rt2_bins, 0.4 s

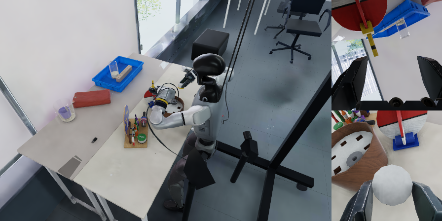R 209 -238 117, 51 69 -52, 62 -71 -33, 40. L 310 -34 200, 73 -51 -46, 67 67 32, 56. Camera -102 813 966, 26 -66 -70, -93 -38 1

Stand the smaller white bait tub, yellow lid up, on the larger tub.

0 153 149 148 166 133 127 255 130 107 137 132 114 108 80
